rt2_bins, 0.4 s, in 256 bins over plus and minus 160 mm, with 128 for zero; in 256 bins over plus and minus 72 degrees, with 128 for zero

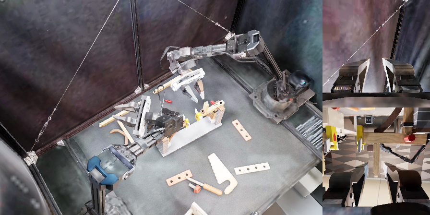R 150 -100 200, -98 11 -16, -11 -99 -1, 24. L 237 229 298, 74 66 -12, -68 72 -14, 24. Camera -285 417 1215, 41 -31 -86, -59 -80 0

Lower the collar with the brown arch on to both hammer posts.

0 128 128 128 128 128 128 153 150 172 73 89 141 166 153
